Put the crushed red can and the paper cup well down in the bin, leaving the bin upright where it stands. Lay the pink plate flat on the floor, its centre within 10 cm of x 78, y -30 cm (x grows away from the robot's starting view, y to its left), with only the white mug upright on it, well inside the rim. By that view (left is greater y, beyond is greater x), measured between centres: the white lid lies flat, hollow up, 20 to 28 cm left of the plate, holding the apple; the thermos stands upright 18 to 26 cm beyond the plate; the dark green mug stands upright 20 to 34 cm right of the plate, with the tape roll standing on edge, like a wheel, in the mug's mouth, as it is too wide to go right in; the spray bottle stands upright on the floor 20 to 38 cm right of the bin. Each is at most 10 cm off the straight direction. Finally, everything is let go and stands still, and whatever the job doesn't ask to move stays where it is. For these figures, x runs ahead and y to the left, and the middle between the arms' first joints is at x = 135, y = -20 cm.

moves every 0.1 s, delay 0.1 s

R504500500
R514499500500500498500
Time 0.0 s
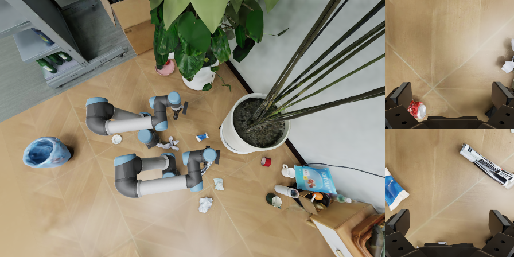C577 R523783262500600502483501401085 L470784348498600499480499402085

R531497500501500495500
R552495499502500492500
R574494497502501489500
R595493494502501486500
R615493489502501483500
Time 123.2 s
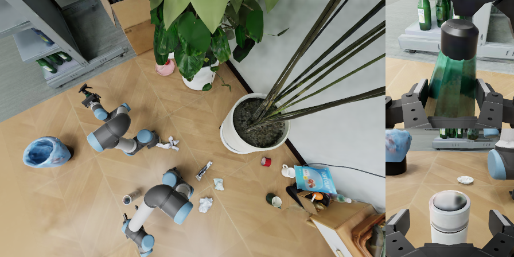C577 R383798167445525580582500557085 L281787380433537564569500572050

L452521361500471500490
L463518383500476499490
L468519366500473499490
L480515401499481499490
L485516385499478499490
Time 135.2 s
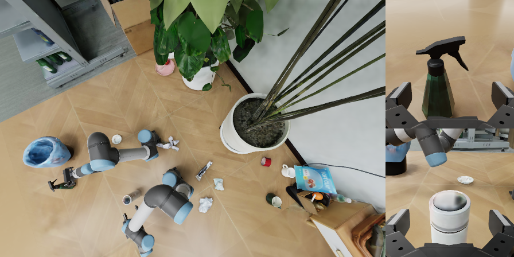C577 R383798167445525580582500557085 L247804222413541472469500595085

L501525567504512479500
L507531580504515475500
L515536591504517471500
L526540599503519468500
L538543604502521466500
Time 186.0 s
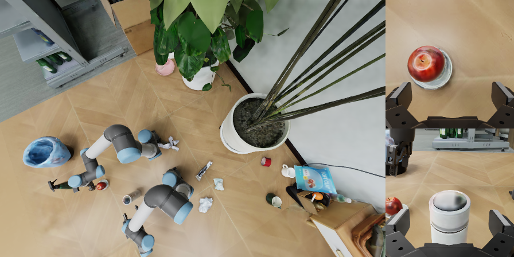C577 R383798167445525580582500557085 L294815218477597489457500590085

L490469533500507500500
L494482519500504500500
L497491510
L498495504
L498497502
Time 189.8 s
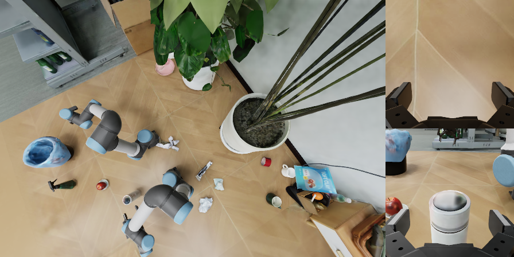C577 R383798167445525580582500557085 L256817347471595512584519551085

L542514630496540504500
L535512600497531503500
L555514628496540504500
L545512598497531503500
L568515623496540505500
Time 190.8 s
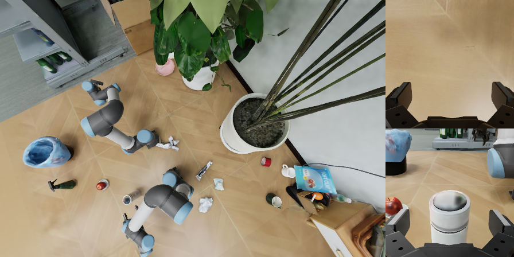C577 R383798167445525580582500557085 L289823417477594526593529478085

L599515596498538506500
L578512572498529504500
L605515584498537506500
L582512563498529504500
L609515572498536506500
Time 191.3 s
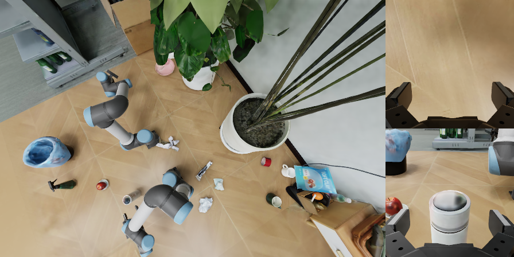C577 R383798167445525580582500557085 L316826442482593532578533447085

L585512553499528504500
L611515560499534506500
L632516561499539507500
L610514549500532506500
L626515547500536506500
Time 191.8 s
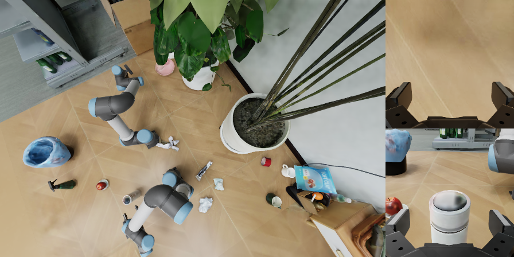C577 R383798167445525580582500557085 L348830461489593536553536423085

L635516541500537506500
L608513530500530505500
L616514525500532505500
L617514519501531505500
L620514514501532506500
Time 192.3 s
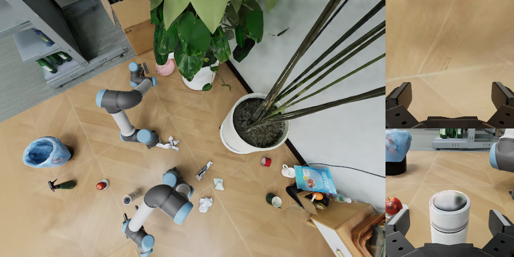C577 R383798167445525580582500557085 L384833471497592539522539411085

L616514510501531506500
L603513505501527505500
L584511502501522504500
L561509500500516503500
L539507499500510502500
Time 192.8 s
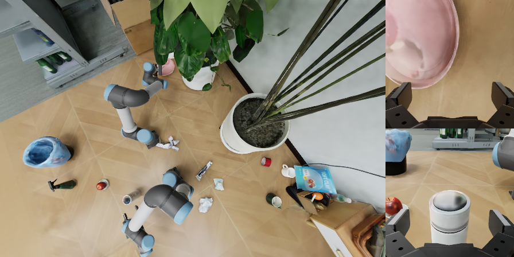C577 R383798167445525580582500557085 L415836473504591541494541409085

L522506499500506501500
L511505499500503501500
L505504499
L502504499
L501504499
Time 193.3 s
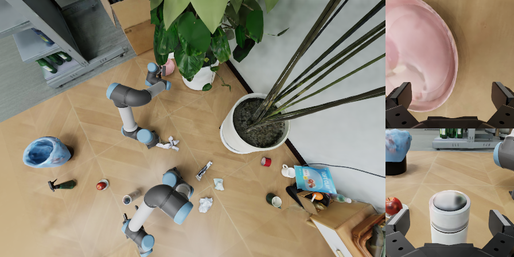C577 R383798167445525580582500557085 L420836473505591541490541409085

L500504499
L500504499
L499504499
L499503499
L499502499
hold
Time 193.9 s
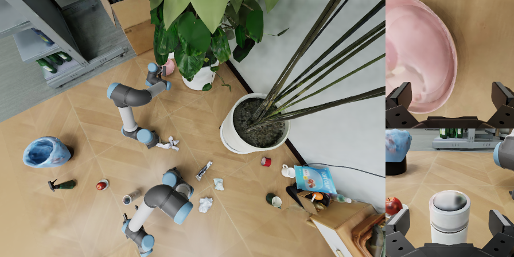C577 R383798167445525580582500557085 L421837473504591541489541409085

hold
hold
L501505501500500500460
L504510502500501500460
L505515503500501500460
L507517503
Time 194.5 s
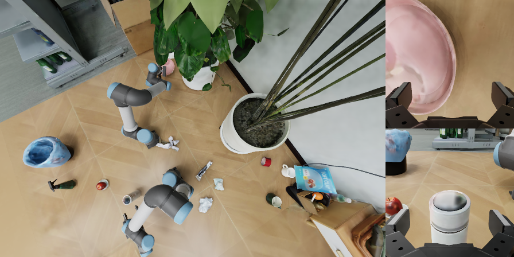C577 R383798167445525580582500557085 L421839473504591540489541409071

L507517504500501500460
L507515503500501499473
L505514504500501499485
L504513505500501499485
L503511505
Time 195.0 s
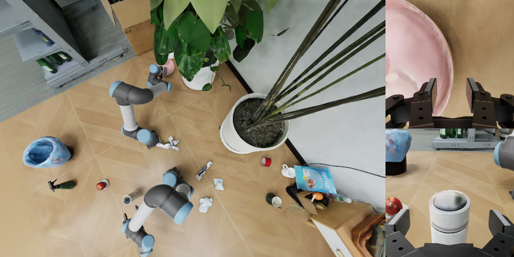C577 R383798167445525580582500557085 L422844474505591540488540409030

L503510506
L502509506
L501508506
L501507506
L501506506
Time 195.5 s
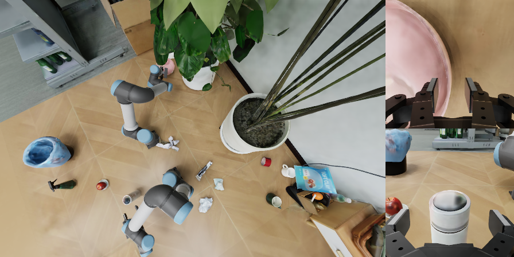C577 R383798167445525580582500557085 L423847475506592540488540409030

L501505506
L501504505
L500503505
L500503505
L500502505
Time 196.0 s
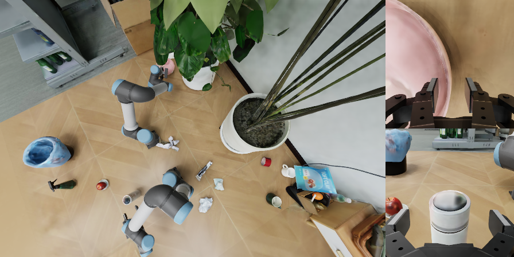C577 R383798167445525580582500557085 L423849476506592540488540409030

L500502504
L501502504
L501502504
L501502504
L501502504
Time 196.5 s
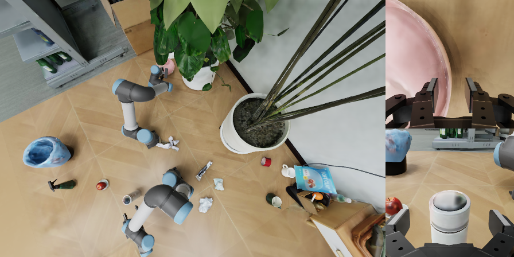C577 R383798167445525580582500557085 L423851476506592540488540409030

L500501504
L500501504
L500501504
L500502504
L501501504
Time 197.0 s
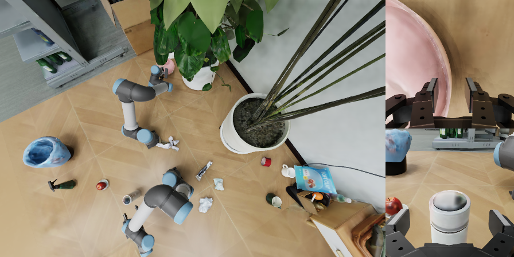C577 R383798167445525580582500557085 L423852477506592540488540409030

L501500504
L501499503
L500498503
L500498503
L500498503
L500498503
L500498502
L500498502
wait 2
L500499501500500500470
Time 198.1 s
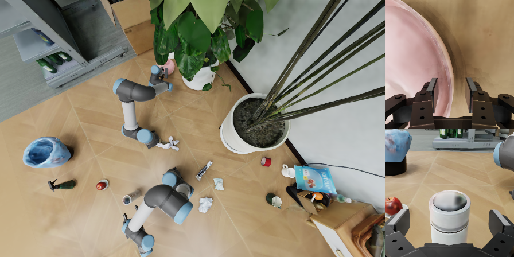C577 R383798167445525580582500557085 L423852478506591540488540409030

L500499500500500500470
L500500500500500500470
hold
L500500500500500500484
L500500500500500500494
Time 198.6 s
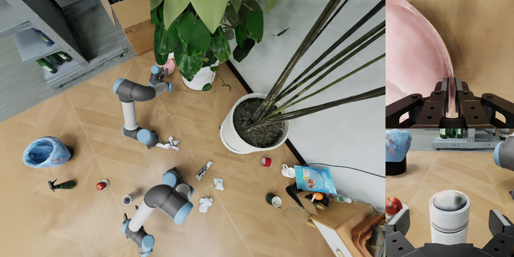C577 R383798167445525580582500557085 L423852478506591540488541409006

L500500500500500500494
L500500500500500500494
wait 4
L500499499
L499498498
L496495495
L494491491500499500494
L488483484
L483475477500498500494
L475465467500497500494
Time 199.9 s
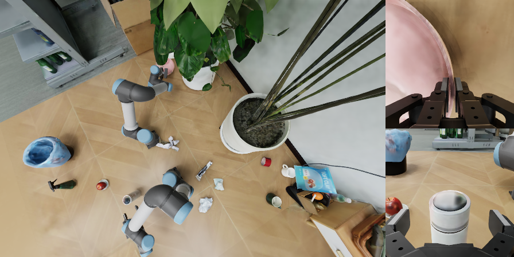C577 R383798167445525580582500557085 L421849476506591540488541409006

L469457460500496500494
L464451454500495500494
L461448450500495500494
L460446448500495500494
L460446447500495500494
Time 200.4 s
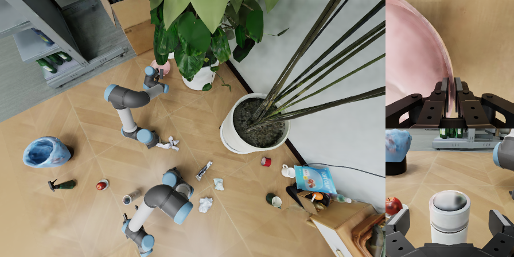C577 R383798167445525580582500557085 L412836464504591540492540409006

L459446447500495501494
L459446446500495501494
L469459459500496500494
L478472471
L487484482
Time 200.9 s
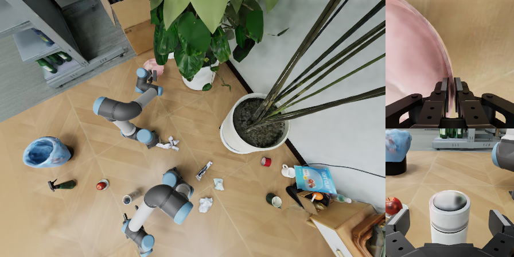C577 R383798167445525580582500557085 L401821450502591540496540409006

L493492490
L497496494
L498498496
L499499497
L499500498
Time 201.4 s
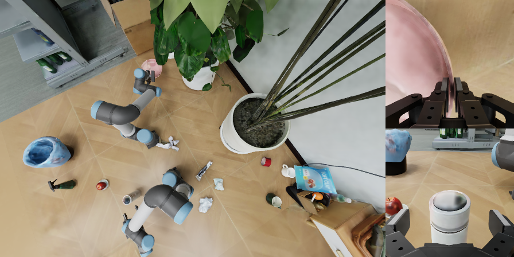C577 R383798167445525580582500557085 L399819447502591540497540409006

L499500498
L499500498
L499500498
L500500498
L500500498
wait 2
L492498496500499500494
L470493487500494500494
L438487472500486500494
L402480450500477500494
L369475423500468500494
L390480433500473501494
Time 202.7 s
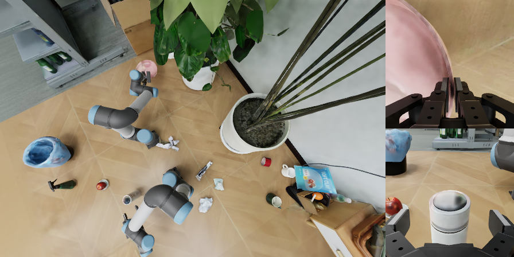C577 R383798167445525580582500557085 L382816440497591540509540409006

L376479408500467501494
L410486428500475501494
L396485400500468500494
L423490420500475500494
L411490388500467500494
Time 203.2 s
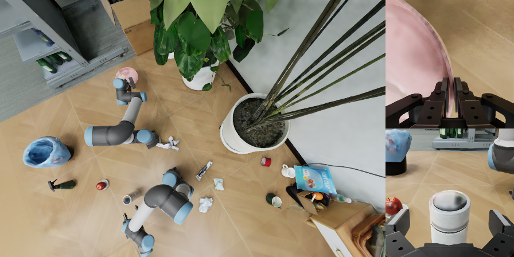C577 R383798167445525580582500557085 L349810415484591537536541416006

L434494411500474500494
L426496379499467500494
L446498405499474500494
L444501376500467500494
L460501403500475500494
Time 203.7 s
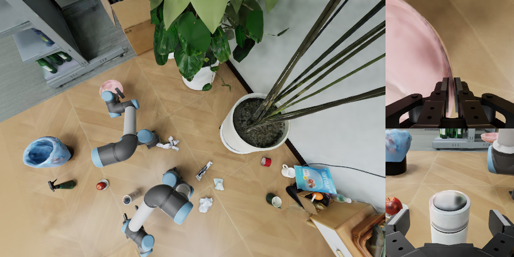C577 R383798167445525580582500557085 L328808384474592531560540431006

L462505379500468500494
L470509363500464500494
L478509388500470500494
L487512382500469500494
L495514389500470500494
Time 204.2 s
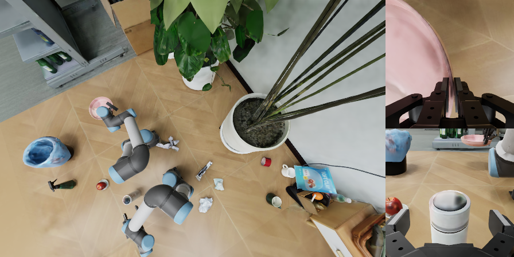C577 R383798167445525580582500557085 L318810348465591521579540454006

L501515398500472500494
L504513418499477500494
L504510445499485500494
L503506468499491500494
L502503483500495500494
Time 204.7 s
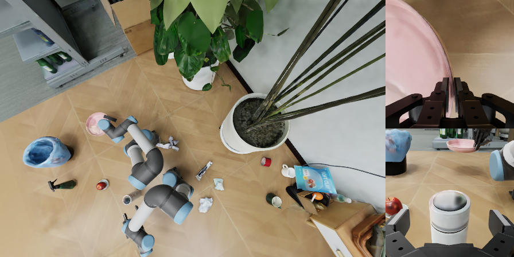C577 R383798167445525580582500557085 L318814323462592512588540473006

L501502492
L500501496
L500501498
hold
hold
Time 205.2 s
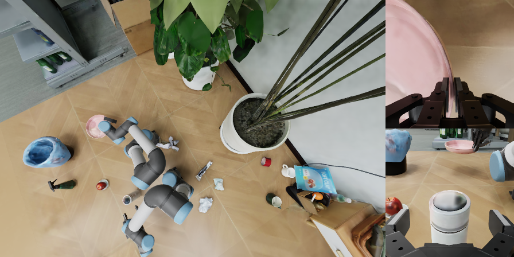C577 R383798167445525580582500557085 L318814321461591511588540476006

L498500498
L494498493500497500494
L488496485500492500494
L481493475500487500494
L473491463500482501494
L466489450500476501494
L460488436500471501494
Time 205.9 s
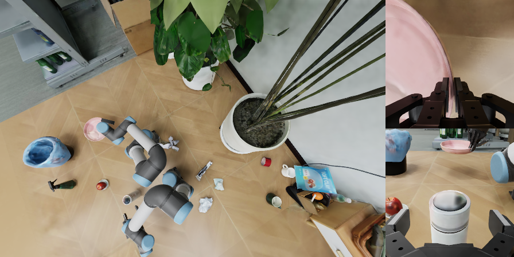C577 R383798167445525580582500557085 L314813314460592507590540486006

L457488421500467500494
L455490405500463500494
L457493390500460500494
L462497374500457500494
L473499399500467500494
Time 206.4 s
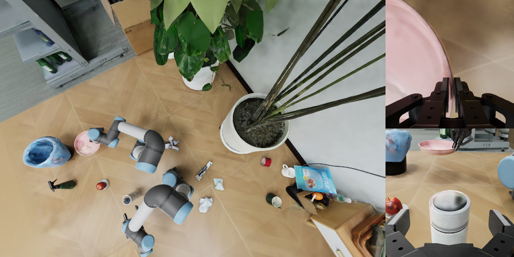C577 R383798167445525580582500557085 L301810288461592492589540520006

L481502389500465500494
L490506377499464500494
L499511359499460500494
L502510385499468501494
L514514375500467501494
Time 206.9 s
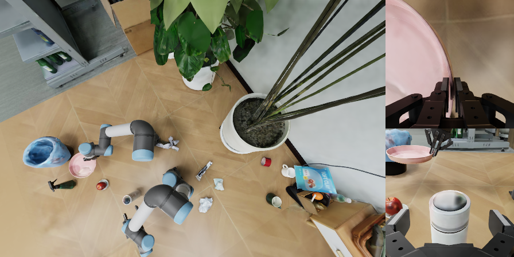C577 R383798167445525580582500557085 L297812251467592477575540552006

L526517369500466501494
L524514396500473500494
L536518387500471500494
L547522384500470500494
L540518407500476500494
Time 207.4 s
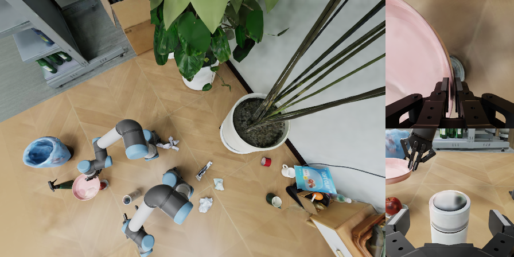C577 R383798167445525580582500557085 L304817217476592468556540573006

L550521403500475500494
L557523405499475500494
L563524406499475500494
L564524413499476500494
L558521427500480500494
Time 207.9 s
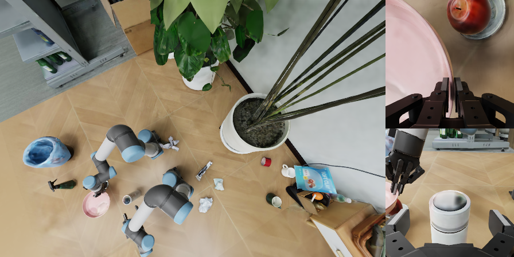C577 R383798167445525580582500557085 L321824188485592463535540585006

L545516446500485500494
L530510465500490500494
L517506479500494500494
L508503489500497500494
L503501494
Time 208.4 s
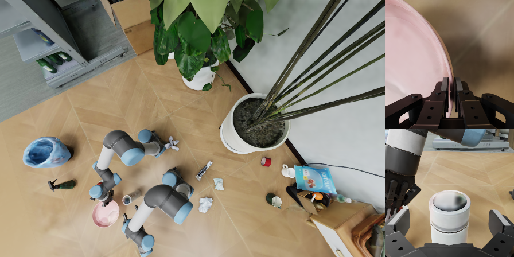C577 R383798167445525580582500557085 L332828176490592461524540589006

L500500496
L499500497
L499500498
L499500498
L499500498
L499500498
L499500498
L499500498
hold
L498514498
L497545498
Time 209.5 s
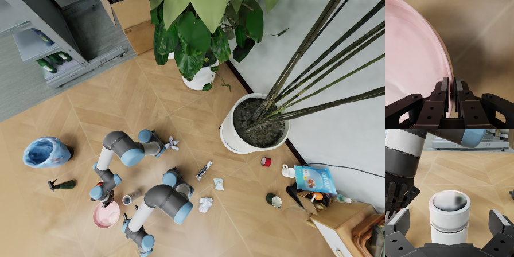C577 R383798167445525580582500557085 L332828175490592461523540589006

L499575499
L501583502
L503567503
L504545504
L503526504
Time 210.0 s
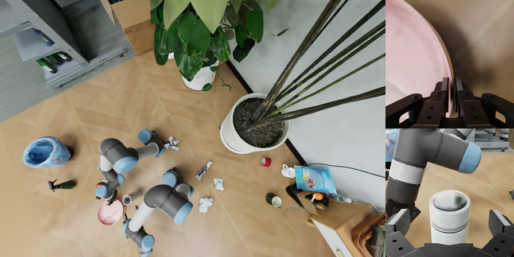C577 R383798167445525580582500557085 L331847174490591461523541589006

L503513503
L502507503
L502504503
L502503502
L502502502
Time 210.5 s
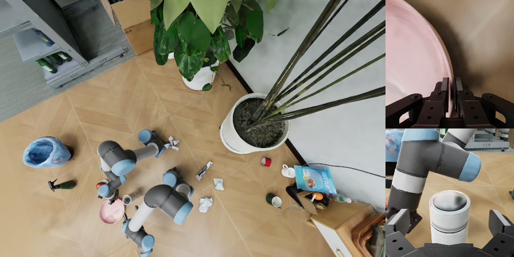C577 R383798167445525580582500557085 L332850174490591461523540589006

L502502502
L502502502
L502502502
L502502502
L502501502
L501501502
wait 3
L500499501500500500524
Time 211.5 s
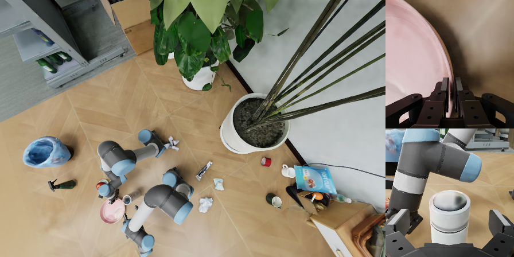C577 R383798167445525580582500557085 L332851175490592461523540589006

L500499501500500500524
L500499500500500500524
L500499500499500500524
L499499500499500500513
hold
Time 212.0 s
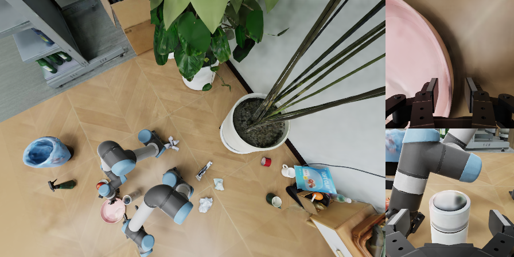C577 R383798167445525580582500557085 L332851175490592461523540589030

hold
hold
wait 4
L501479510
L501458520501501500500
L490444534503503500540
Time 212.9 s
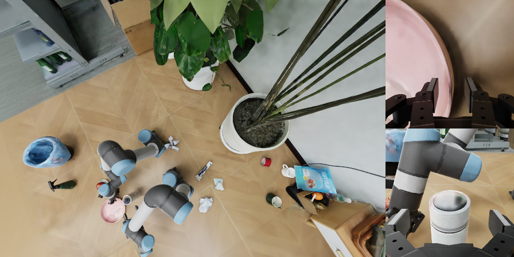C577 R383798167445525580582500557085 L332848176490591460523541588030

L479438545505505499540
L468437552507506498540
L460439557508507498540
L467453544507506498540
L465453545507506498528
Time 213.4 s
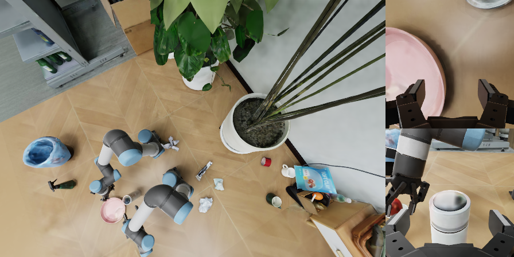C577 R383798167445525580582500557085 L324831190490594467529535589070

L463452546507507498515
L458448551508508498515
L454444555509508497500
L464455544507506498500
L463454545507507498500
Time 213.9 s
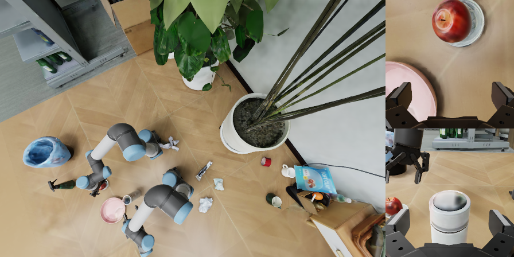C577 R383798167445525580582500557085 L313817204490596475536527589085

L462452547507507498500
L457448551507508497500
L454443555508508497500
L464455544506506497500
L463453545507506497500
